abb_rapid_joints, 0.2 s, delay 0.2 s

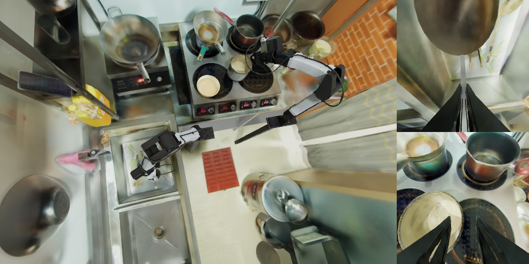R joints 25 94 69 -24 11 11, 417 -142 503, 67 10 -73, 16 -99 2, 45. L joints 114 130 63 -24 10 -64, -110 624 231, 16 7 -98, 3 100 7, 8. Camera -185 423 1288, 21 -13 -97, -19 -98 9
T_ROB_R: MoveAbsJ [24.8,93.9,69.3,-23.7,11.2,11.1], vmax, fine, tool0;
T_ROB_R: g_MoveTo 45.3;
T_ROB_L: MoveAbsJ [113.6,129.5,63.4,-24.4,10.3,-64.0], vmax, fine, tool0;
T_ROB_L: g_MoveTo 8.4;

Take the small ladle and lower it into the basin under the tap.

T_ROB_R: g_MoveTo 45.4;
T_ROB_L: MoveAbsJ [114.0,130.9,63.8,-25.9,8.9,-65.0], vmax, fine, tool0;
T_ROB_L: g_MoveTo 0.0;
